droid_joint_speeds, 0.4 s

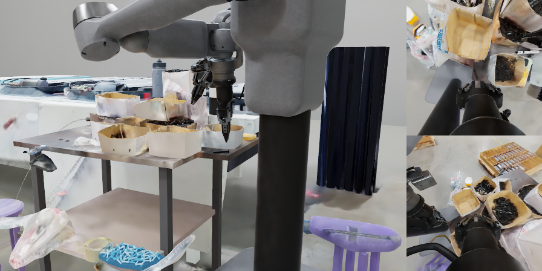R joints -105 -50 51 124 87 -14 -13, 364 -79 152, 12 46 -88, 97 -25 0, 11. L joints -4 -66 68 -129 -152 -40 -77, 208 -51 53, 6 -20 -98, 41 -89 21, 16. Camera -430 880 285, 60 -77 -20, -79 -62 0

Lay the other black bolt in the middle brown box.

[0.00, 0.00, 0.00, 0.00, 0.00, 0.00, 0.00, 0.93, 0.05, -0.01, -0.03, 0.01, 0.05, 0.01, -0.04, 0.80]
